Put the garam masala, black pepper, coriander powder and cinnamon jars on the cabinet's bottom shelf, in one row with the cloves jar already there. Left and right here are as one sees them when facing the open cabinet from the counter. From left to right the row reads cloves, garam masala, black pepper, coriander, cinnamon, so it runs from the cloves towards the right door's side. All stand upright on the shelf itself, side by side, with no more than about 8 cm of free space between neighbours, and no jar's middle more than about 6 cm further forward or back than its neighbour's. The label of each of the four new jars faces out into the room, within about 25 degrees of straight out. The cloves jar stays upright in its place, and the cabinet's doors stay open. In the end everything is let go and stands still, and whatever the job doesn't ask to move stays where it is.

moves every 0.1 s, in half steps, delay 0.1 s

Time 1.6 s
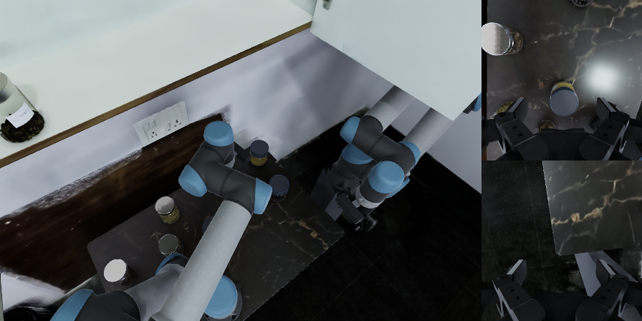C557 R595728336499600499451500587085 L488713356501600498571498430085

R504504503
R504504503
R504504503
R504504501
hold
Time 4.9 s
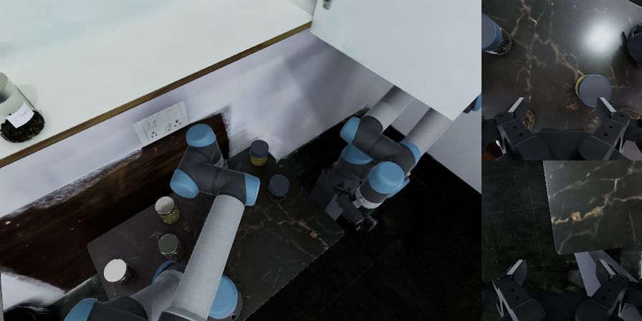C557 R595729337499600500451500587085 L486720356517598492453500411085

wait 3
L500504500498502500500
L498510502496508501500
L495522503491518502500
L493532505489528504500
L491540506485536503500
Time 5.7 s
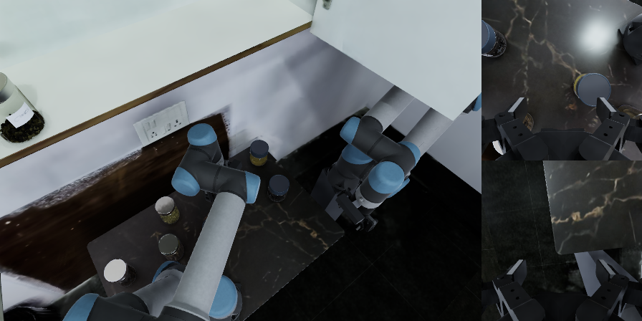C557 R595729337499600500451500587085 L486723356515598486445496416085

L489548506481542502500
L485552505478548500500
L483558503474552497500
L481560502473554492500
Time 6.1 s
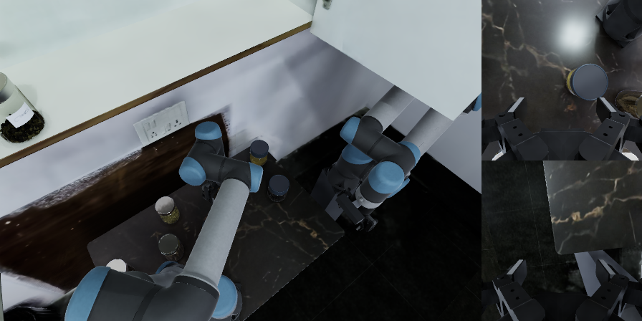C557 R595729337499600500451500587085 L483733357508595469424486437085

L482562500469554490500
L480562498468554485500
L481560494469554483500
L481556492469550481500
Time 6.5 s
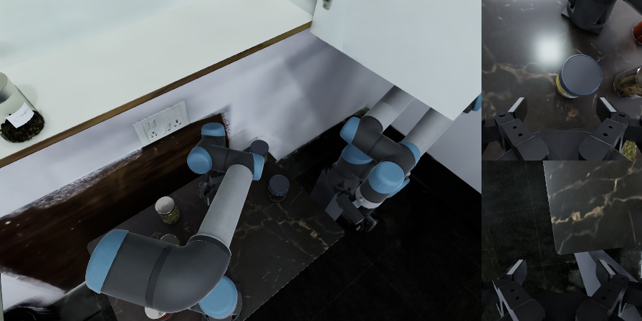C557 R595729337499600500451500587085 L480744356502586450406484469085

L481550492469546480500
L481546492469540480500
L483540492473534480500
L487532493479528483500
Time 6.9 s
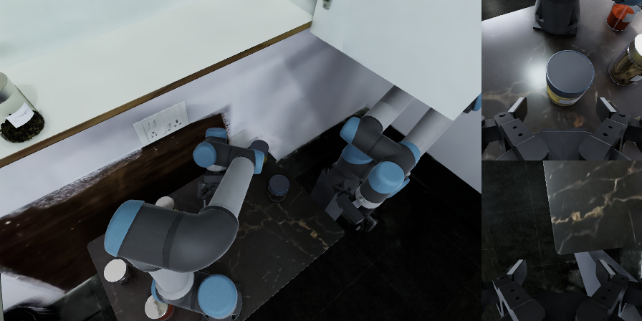C557 R595729337499600500451500587085 L477753354497575434400493498085

L491522496484520487500
L494514499491512492500
L498506502496504497500
hold
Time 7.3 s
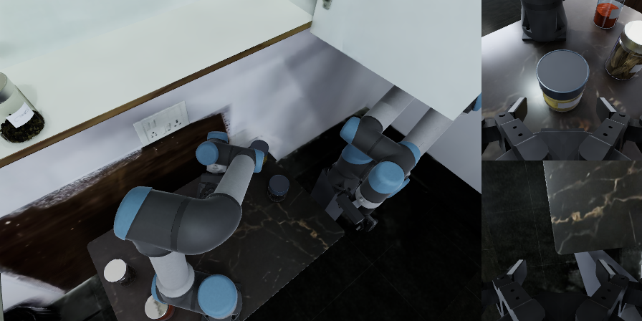C557 R595729337499600500451500587085 L475756353495571430400500507085

hold
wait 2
L498536479494500499500
L495598436484500501500
L493622413482500500500
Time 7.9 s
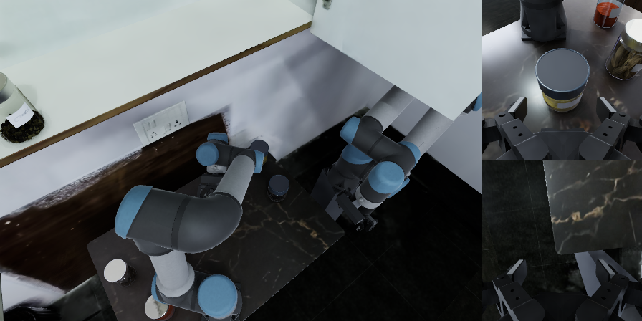C557 R595729337499600500451500587085 L475763349495568427400500507085

L496578440487500502500
L500524480
hold
hold
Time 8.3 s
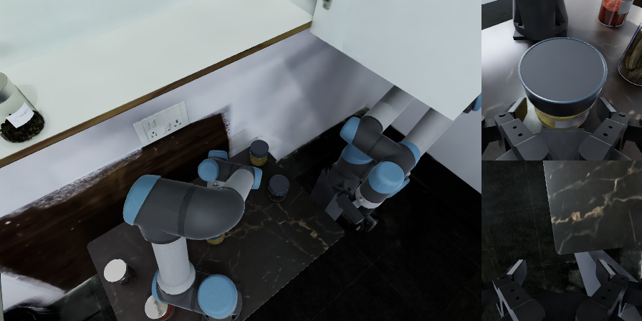C557 R595729337499600500451500587085 L474773342495564424400500507085

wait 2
L500500492
L498500487
L498498489
L501498496
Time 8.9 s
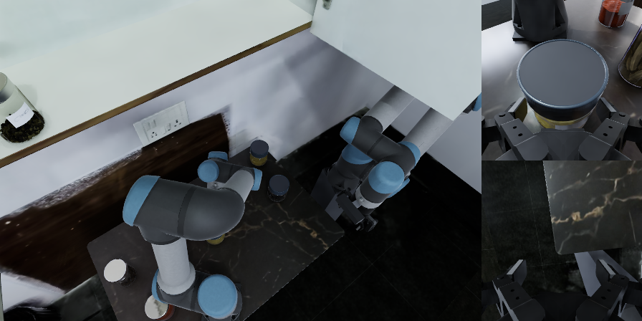C557 R595729337499600500451500587085 L474773340495564423400500507085

hold
hold
L500494500500502500460
L500490500500502500460
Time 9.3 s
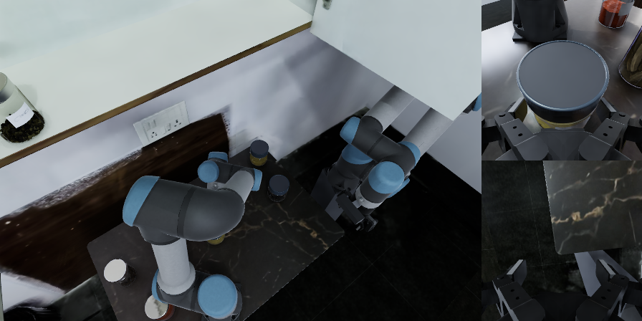C557 R595729337499600500451500587085 L474772340494564423400500507083

L500488500500516500460
L502490500500528500460
L504492501500540500460
L504496501500544500460
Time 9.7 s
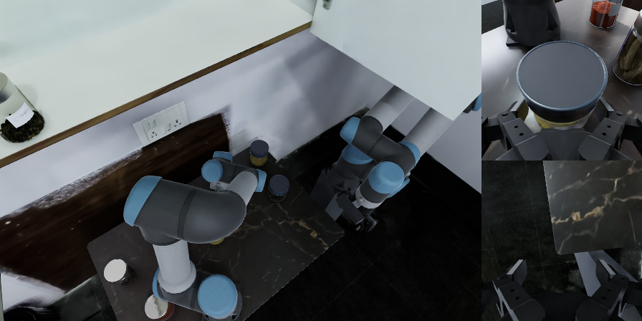C557 R595729337499600500451500587085 L475771340483564425402500521081

L502496498500546498490
L502498498500546498490
L502498498500544498490
L502500498502546500490
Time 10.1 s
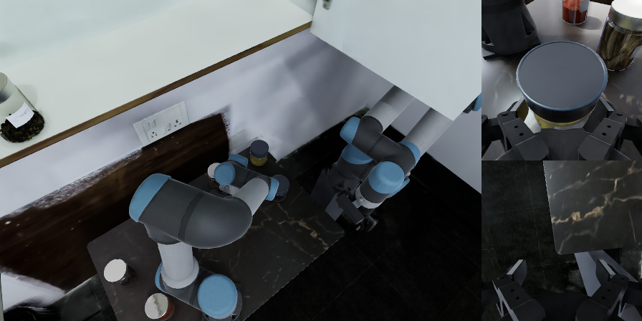C557 R595729337499600500451500587085 L475771340463564432412501548081

L502498498502546500490
L502500498502546500490
L502500498500546500490
L500502498500546500490
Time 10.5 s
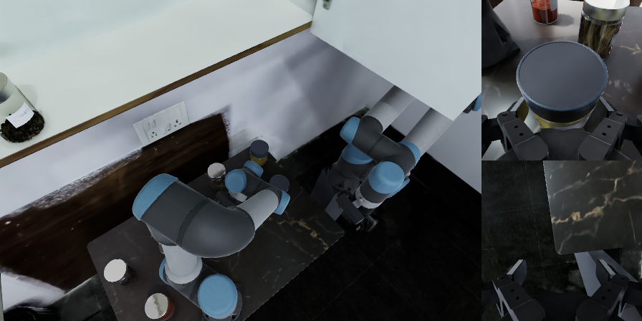C557 R595729337499600500451500587085 L476771340445564446430500571081

L500502498500544500490
L502506498500540500490
L502504498500524500490
L500502500500510498490
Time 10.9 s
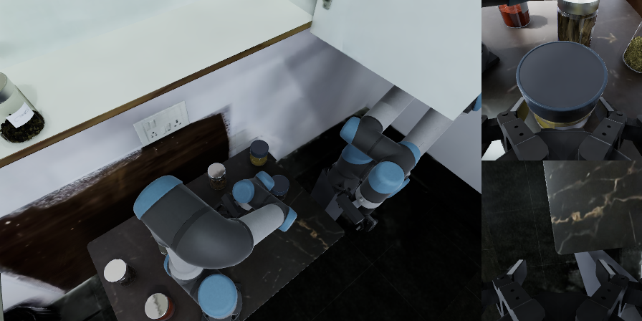C557 R595729337499600500451500587085 L476772339434564461449500586081

L500498502500500498514
hold
hold
hold
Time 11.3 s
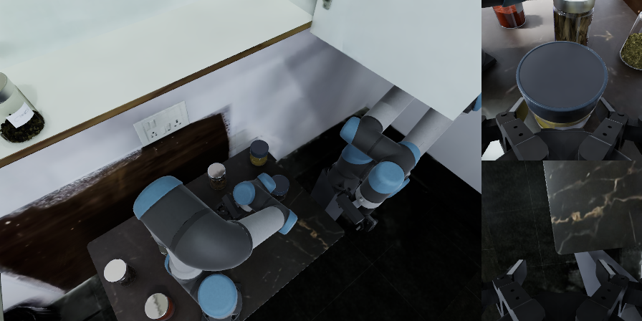C557 R595729337499600500451500587085 L476772339434564461449500586085

hold
hold
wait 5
L507500506500492500500
L514502511500486500500
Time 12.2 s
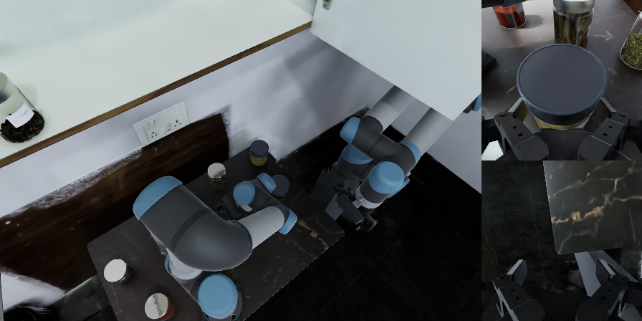C557 R595729337499600500451500587085 L476772340434564460448500586085

L514502513500472500500
L506502511500462500500
L498502508500454502500
L495504505500456502500
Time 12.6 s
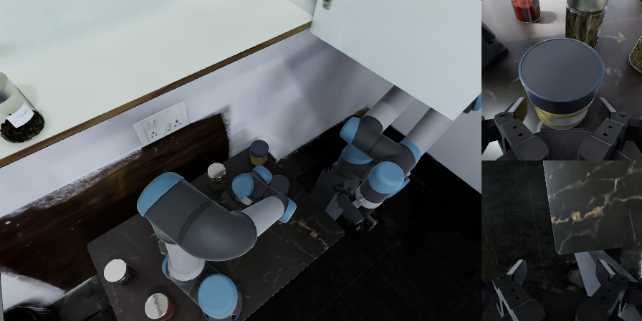C557 R595729337499600500451500587085 L478772342445565447431500573085

L493504503500456502500
L493502503500456500500
L493502503500456500500
L493502503498456500500
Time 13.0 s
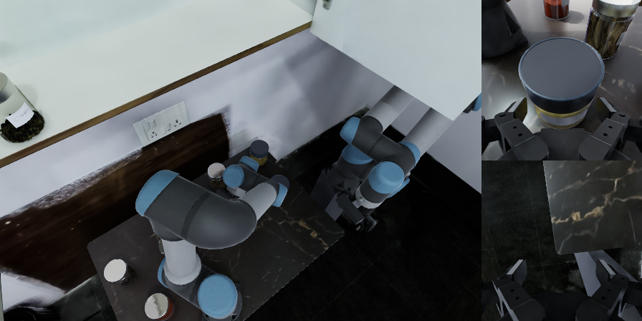C557 R595729337499600500451500587085 L477772342461565434414500551085

L491504502498456500500
L491504502498454500500
L491504496500456502500
L491502492500456502500
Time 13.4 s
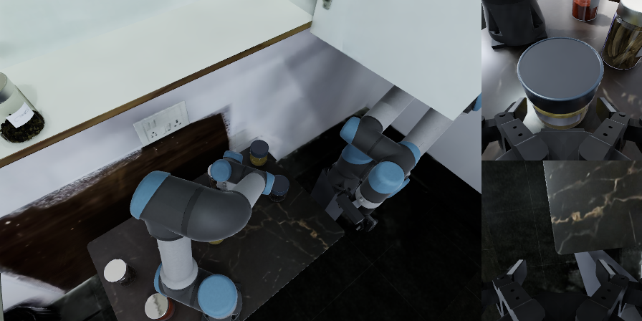C557 R595729337499600500451500587085 L475772343481564426403500525085

L493502484500466502500
L495504483500476500500
L497504483500488500500
L498502489
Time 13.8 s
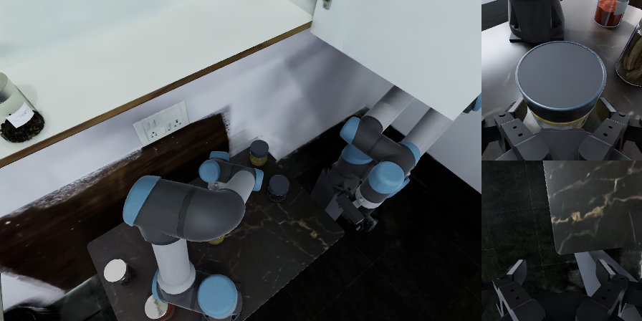C557 R595729337499600500451500587085 L474772340493564424400500508085

L499502496
hold
hold
L500498498498500500460
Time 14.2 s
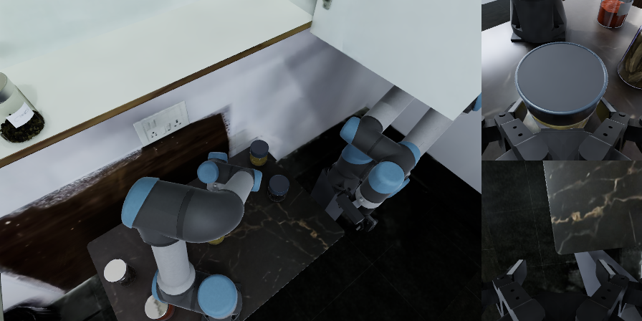C557 R595729337499600500451500587085 L474772340494564424400500508085

L500494498498500500460
L500486498500500500460
L500484500500500500460
L504478503500502500460
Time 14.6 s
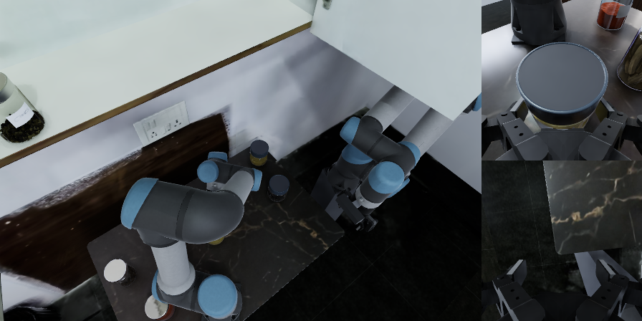C557 R595729337499600500451500587085 L474770339494564424400500508082

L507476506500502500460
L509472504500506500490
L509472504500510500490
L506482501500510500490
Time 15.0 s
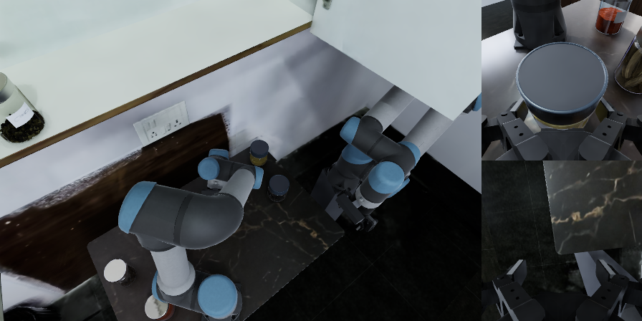C557 R595729337499600500451500587085 L475766340492564423401500511082

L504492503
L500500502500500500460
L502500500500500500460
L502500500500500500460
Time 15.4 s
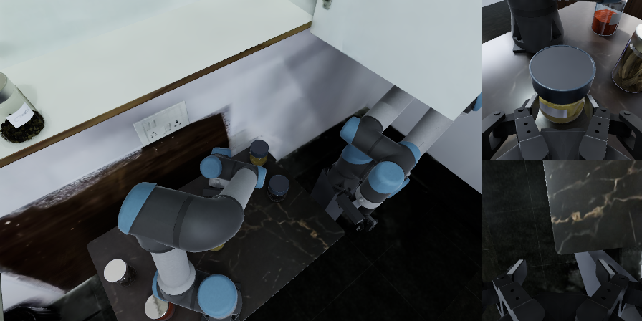C557 R595729337499600500451500587085 L475765340490564424401500513047

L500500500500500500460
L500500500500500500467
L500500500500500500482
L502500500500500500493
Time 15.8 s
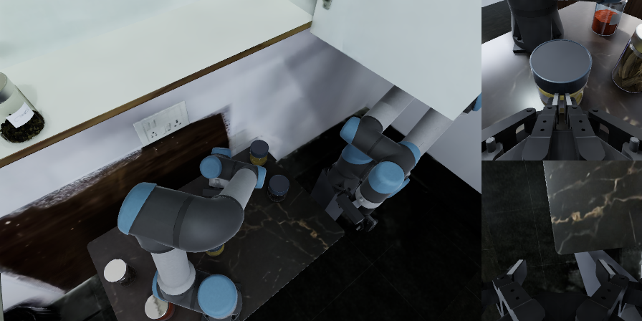C557 R595729337499600500451500587085 L475765340490564424401500513001

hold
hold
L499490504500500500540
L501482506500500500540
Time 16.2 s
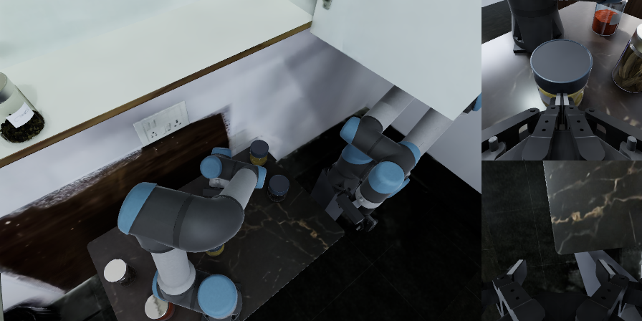C557 R595729337499600500451500587085 L475765340490564424401500513002

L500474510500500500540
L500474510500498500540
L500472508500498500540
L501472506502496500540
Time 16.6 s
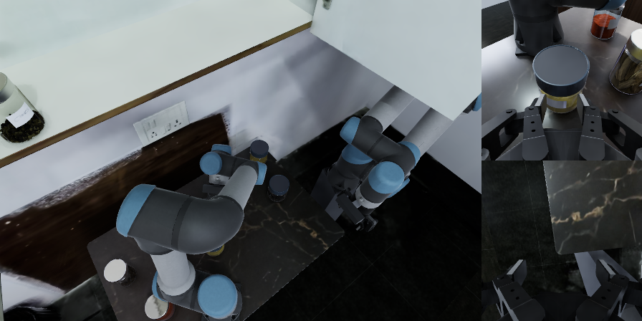C557 R595729337499600500451500587085 L475760342491563423401500512051

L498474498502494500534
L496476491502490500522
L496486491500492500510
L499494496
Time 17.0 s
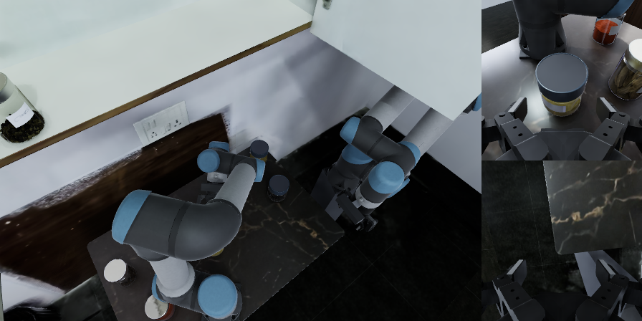C557 R595729337499600500451500587085 L475756341494564423400500508085

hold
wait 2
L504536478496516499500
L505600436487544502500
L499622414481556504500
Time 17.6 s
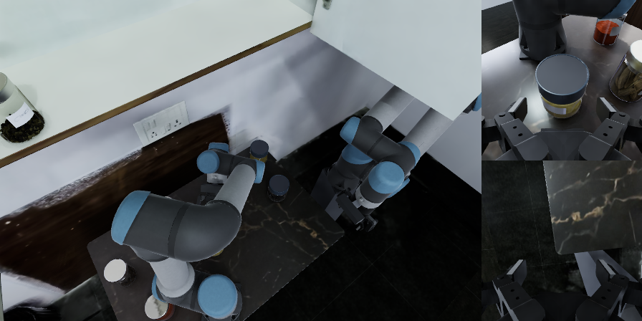C557 R595729337499600500451500587085 L476763337487562423401500517085

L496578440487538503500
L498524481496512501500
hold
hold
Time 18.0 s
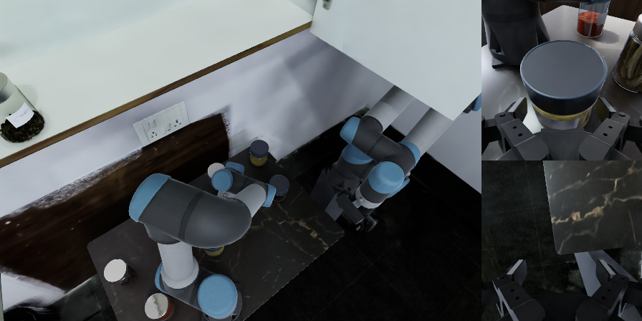C557 R595729337499600500451500587085 L475772330473557423405500533085

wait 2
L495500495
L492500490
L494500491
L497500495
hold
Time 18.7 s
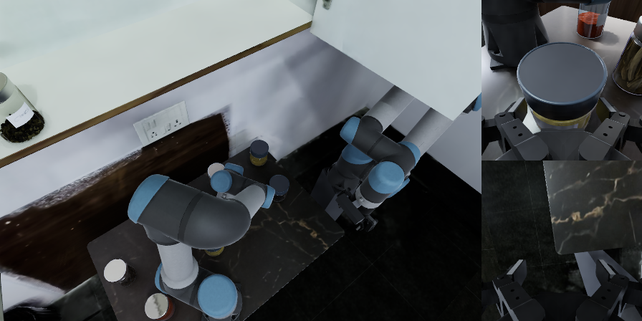C557 R595729337499600500451500587085 L474773328473557422405500533085

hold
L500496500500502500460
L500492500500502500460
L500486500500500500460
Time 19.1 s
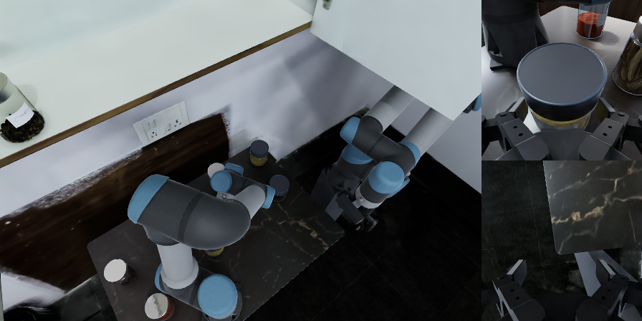C557 R595729337499600500451500587085 L474772328473557423406500533080

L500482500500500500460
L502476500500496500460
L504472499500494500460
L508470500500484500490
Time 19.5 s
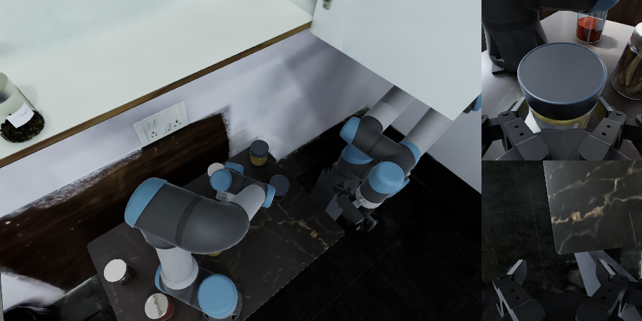C557 R595729337499600500451500587085 L474768328474557422405500531080

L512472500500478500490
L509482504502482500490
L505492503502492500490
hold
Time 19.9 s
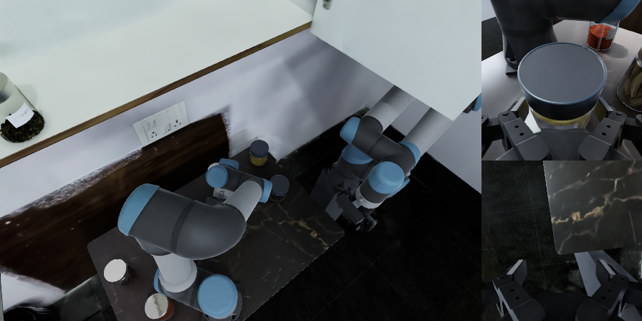C557 R595729337499600500451500587085 L476765328482557420402500522080

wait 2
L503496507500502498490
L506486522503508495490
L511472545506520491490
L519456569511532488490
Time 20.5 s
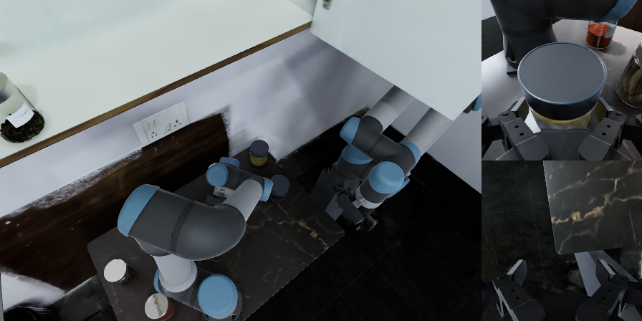C557 R595729337499600500451500587085 L477763331480559422404502526071

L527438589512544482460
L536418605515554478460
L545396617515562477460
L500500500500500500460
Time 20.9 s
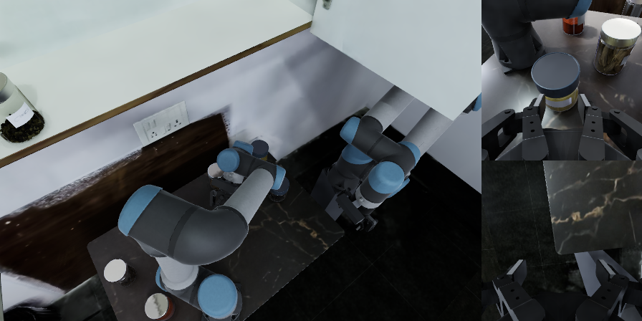C557 R595729337499600500451500587085 L482749349465568436417510555026

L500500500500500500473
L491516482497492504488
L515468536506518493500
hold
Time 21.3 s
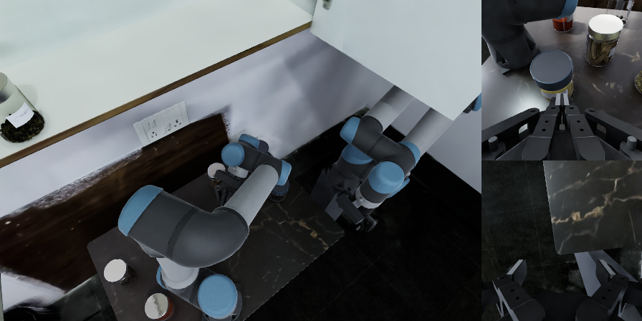C557 R595729337499600500451500587085 L482749349465568436417510556001

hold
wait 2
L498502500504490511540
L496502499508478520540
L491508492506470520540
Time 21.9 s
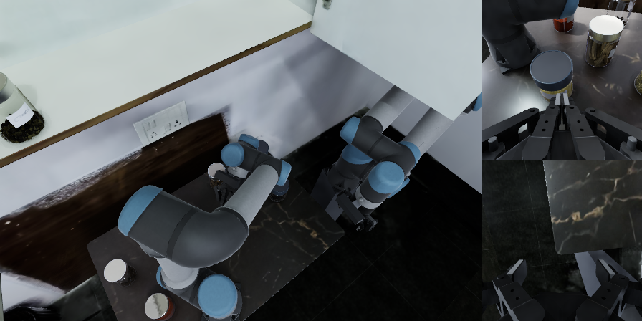C557 R595729337499600500451500587085 L482749349465568436414504551015

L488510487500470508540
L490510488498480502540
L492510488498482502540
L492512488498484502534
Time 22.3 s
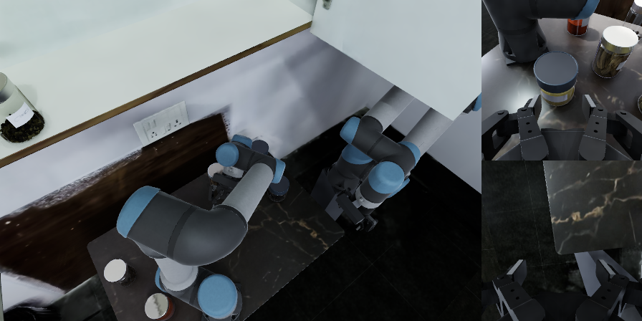C557 R595729337499600500451500587085 L481751347472567431407500538063

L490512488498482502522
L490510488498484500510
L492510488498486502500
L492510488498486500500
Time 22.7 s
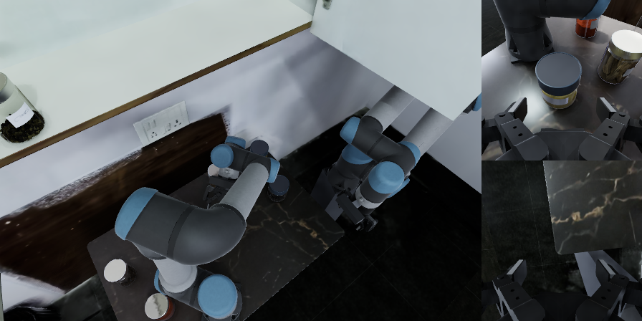C557 R595729337499600500451500587085 L479752345479566428404500528085

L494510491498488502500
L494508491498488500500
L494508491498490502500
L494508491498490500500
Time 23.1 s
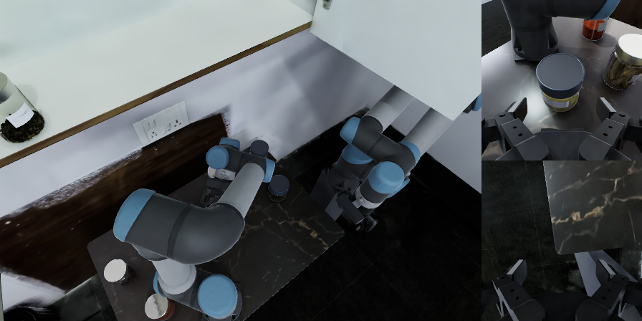C557 R595729337499600500451500587085 L478753343484566426402500521085

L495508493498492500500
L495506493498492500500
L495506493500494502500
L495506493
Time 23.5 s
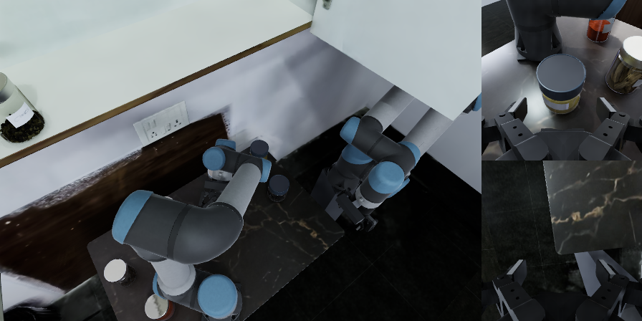C557 R595729337499600500451500587085 L477754342488565425401500516085

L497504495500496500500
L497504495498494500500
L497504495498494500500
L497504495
